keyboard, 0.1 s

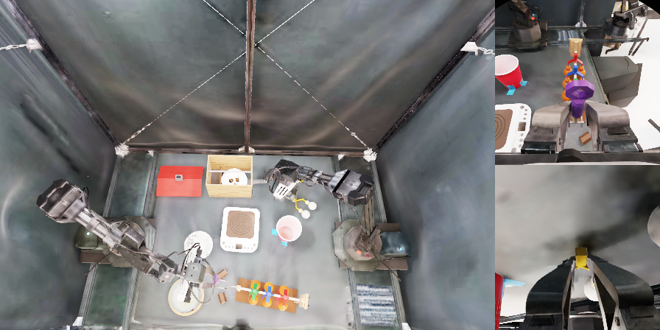R 227 1215 422, 34 90 -28, 64 0 77, 9. L -80 969 64, 80 57 -18, -18 -6 -98, 14. Camera 1233, 2 90 43, 100 -2 0

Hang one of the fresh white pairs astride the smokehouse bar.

R> x9 L> f13 x13
